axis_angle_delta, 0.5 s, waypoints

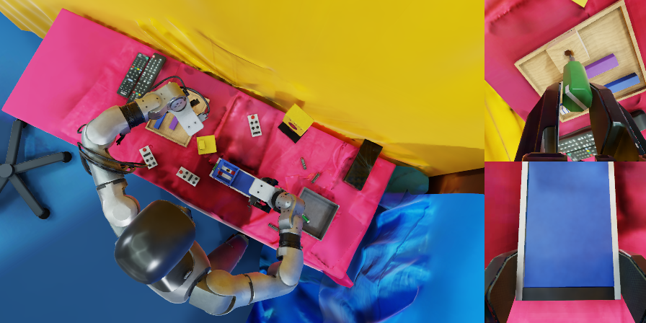R 262 -74 19, -10 60 -79, 99 17 0, 66. L 303 236 124, 3 -1 -100, -95 31 -3, 20. Camera 184 -74 1131, 11 8 -99, 62 -78 0

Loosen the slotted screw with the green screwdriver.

right position: 0.0 0.0 0.0; rotation: 0.30 0.60 0.74 0.1; gripper: 2.6
left position: 0.3 -0.1 -0.3; rotation: -0.32 -0.94 0.10 0.4; gripper: 0.0
